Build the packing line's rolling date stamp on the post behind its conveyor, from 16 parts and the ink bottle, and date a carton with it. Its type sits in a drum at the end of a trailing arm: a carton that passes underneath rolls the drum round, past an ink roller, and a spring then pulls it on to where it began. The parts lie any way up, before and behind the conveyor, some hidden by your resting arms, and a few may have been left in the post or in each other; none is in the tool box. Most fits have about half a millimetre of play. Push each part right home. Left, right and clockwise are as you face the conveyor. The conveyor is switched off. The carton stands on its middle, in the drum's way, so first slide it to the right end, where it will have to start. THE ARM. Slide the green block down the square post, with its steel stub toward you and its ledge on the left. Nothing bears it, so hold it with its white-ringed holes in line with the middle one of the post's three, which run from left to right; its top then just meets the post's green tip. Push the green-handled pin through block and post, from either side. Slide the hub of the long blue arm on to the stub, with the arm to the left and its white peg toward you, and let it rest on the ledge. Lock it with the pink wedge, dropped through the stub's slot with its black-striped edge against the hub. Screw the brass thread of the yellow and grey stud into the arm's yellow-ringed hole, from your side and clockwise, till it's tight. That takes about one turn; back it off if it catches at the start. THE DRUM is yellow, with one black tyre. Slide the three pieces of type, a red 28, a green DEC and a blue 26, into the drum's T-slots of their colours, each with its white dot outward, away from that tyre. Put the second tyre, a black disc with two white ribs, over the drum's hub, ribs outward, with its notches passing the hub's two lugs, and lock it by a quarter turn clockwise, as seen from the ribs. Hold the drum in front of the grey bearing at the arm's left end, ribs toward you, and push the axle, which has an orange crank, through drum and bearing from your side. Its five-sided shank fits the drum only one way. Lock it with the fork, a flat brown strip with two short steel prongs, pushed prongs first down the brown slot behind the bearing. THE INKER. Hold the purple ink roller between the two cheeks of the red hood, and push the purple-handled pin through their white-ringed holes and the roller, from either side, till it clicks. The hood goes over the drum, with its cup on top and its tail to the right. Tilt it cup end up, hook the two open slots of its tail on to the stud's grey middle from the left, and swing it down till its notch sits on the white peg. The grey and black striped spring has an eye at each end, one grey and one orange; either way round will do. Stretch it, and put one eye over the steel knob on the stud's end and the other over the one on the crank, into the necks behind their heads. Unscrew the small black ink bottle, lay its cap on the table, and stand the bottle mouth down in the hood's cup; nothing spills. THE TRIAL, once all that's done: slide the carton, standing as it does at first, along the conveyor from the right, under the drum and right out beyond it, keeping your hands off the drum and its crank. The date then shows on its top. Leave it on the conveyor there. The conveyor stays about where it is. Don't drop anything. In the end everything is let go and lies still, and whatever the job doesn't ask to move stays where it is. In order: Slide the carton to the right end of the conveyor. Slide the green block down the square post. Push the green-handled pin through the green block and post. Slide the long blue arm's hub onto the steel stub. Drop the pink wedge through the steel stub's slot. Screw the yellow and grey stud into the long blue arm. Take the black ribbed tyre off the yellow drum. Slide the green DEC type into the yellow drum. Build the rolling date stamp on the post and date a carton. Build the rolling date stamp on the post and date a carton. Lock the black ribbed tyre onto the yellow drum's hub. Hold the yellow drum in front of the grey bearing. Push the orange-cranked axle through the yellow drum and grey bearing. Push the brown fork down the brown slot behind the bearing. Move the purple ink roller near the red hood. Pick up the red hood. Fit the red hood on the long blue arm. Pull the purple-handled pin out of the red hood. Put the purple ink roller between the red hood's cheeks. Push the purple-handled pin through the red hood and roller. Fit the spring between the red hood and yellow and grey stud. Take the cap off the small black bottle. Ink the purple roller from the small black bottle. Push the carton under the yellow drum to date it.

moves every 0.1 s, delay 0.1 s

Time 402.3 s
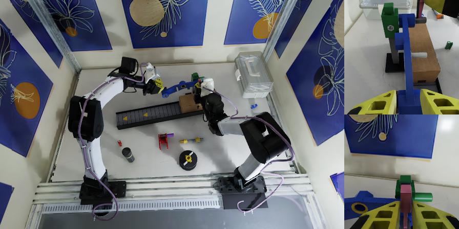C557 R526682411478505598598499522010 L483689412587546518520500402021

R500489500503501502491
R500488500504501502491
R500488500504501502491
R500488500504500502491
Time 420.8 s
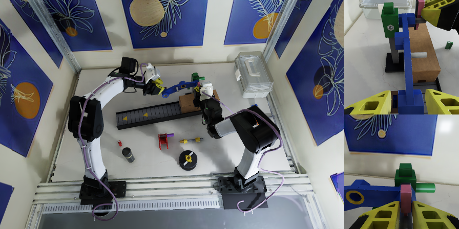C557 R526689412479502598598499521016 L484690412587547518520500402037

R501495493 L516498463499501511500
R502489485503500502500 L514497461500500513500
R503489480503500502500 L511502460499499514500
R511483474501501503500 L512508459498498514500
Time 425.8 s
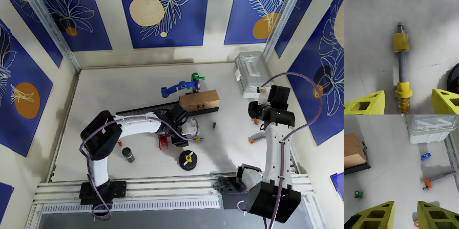C557 R583680373506574567600500492021 L511725357547588504513498401044

L514511507502498497500
L513510507502498498500
L510505507502499498500
L509503507502499498500
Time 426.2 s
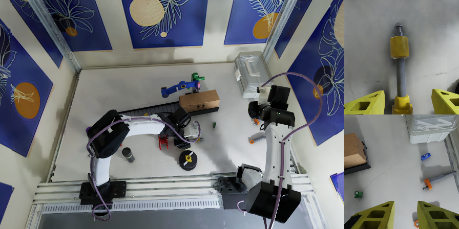C557 R583680373506574567600500492021 L513730357547588504513497401044

L509501507503499498500
L510502507503498498500
L510503507502499498500
L510504507502499498500
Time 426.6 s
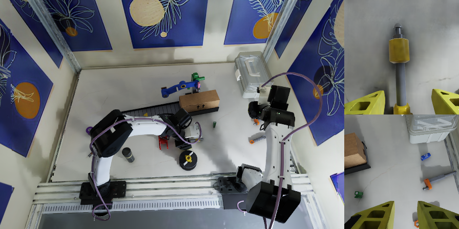C557 R583680373506574567600500492021 L514733357547588504513498401044

L509502508502499498500
L508497508503498498500
L507497507502499499500
L506497507
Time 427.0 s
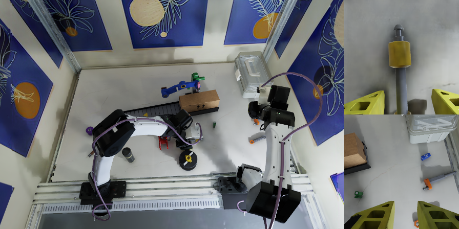C557 R583680373506574567600500492021 L515734358548588504513498401044

L505497507
L506497506
L504497505
L503497505
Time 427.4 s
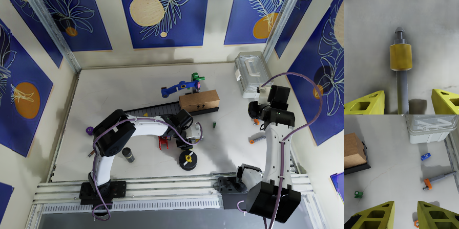C557 R583680373506574567600500492021 L516734358548588505513498401044

L503497504
L502497503
L501497502
L501498501
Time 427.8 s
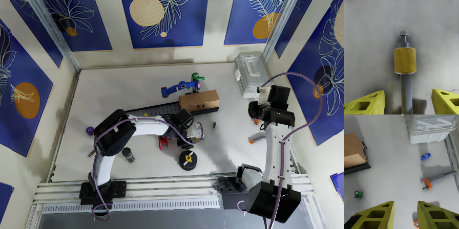C557 R583680373506574567600500492021 L517734359548587506514499401044

hold
hold
hold
hold
L499500499500500500460
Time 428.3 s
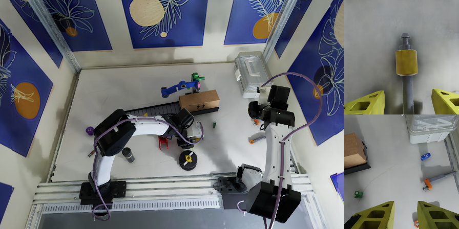C557 R583680373506574567600500492021 L517734359548587506514499401044

L499500499500500500460
L499500499500500500477
L499500499500500500492
L499500499500500500492
